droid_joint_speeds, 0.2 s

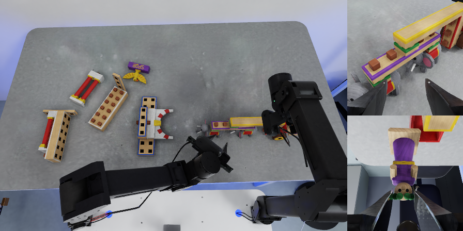R joints -1 87 77 -78 44 -92, 268 -432 190, -1 -69 -73, 100 0 0, 23. L joints -71 110 65 17 -29 -14, 231 -167 114, 68 -59 -43, -65 -76 0, 44. Camera 5 -8 847, 41 0 -91, -1 -100 0

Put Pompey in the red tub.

[0.03, 0.01, -0.12, 0.12, 0.05, 0.01, 1.00, 0.00, 0.00, 0.00, 0.00, 0.00, 0.00, 0.49]
